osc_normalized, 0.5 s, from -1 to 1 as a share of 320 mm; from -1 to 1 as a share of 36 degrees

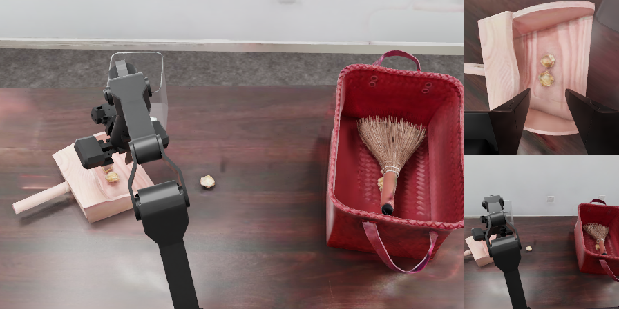R 450 49 71, 10 32 -94, 23 -93 -29, 45. Camera -287 37 1074, 55 -18 -81, -31 -95 0

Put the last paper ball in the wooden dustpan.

[-0.004, -0.005, 0.016, -0.023, -0.002, -0.016, -0.19]
